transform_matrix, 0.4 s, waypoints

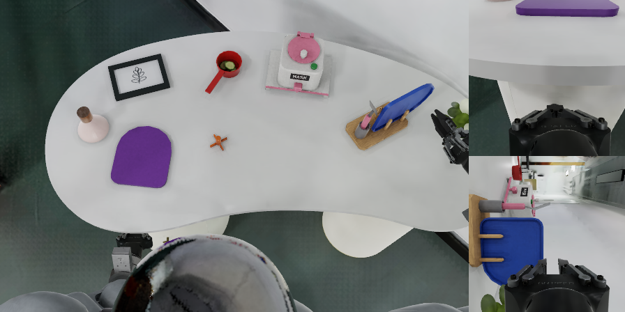R 528 -462 173, 85 53 1, -1 0 100, 19. L 349 253 -134, 83 4 -55, 5 -100 0, 0. Camera 2 -20 1143, 39 2 -92, 4 -100 0
right matrix: -0.527 -0.011 0.849 0.528 0.850 -0.003 0.527 -0.462 -0.003 1.000 0.011 0.173; gripper: 0.019
left matrix: 0.548 0.049 0.835 0.349 0.028 -0.999 0.041 0.253 0.836 0.001 -0.549 -0.134; gripper: 0.000

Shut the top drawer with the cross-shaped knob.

right matrix: -0.527 -0.012 0.850 0.528 0.850 -0.003 0.527 -0.462 -0.003 1.000 0.012 0.173; gripper: 0.020
left matrix: 0.541 0.052 0.839 0.320 0.031 -0.999 0.041 0.251 0.840 0.004 -0.542 -0.121
